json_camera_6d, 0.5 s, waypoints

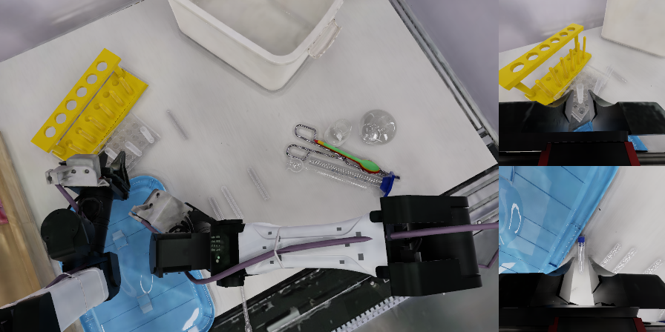R -92 139 726, -39 -5 92, 53 -83 17, 28. L -271 -19 719, 3 -93 37, 100 2 -1, 33. Camera 757, 1 -21 -98
{"right": {"position": [-0.092, 0.139, 0.726], "rotation": [-0.756, -0.551, -0.354, 0.526, -0.833, 0.174], "gripper": 0.028}, "left": {"position": [-0.271, -0.019, 0.719], "rotation": [-0.001, -0.368, -0.930, 1.000, 0.023, -0.011], "gripper": 0.033}}

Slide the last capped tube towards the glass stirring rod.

{"right": {"position": [-0.092, 0.140, 0.725], "rotation": [-0.757, -0.549, -0.353, 0.523, -0.834, 0.175], "gripper": 0.000}, "left": {"position": [-0.271, -0.019, 0.719], "rotation": [-0.001, -0.368, -0.930, 1.000, 0.023, -0.011], "gripper": 0.034}}
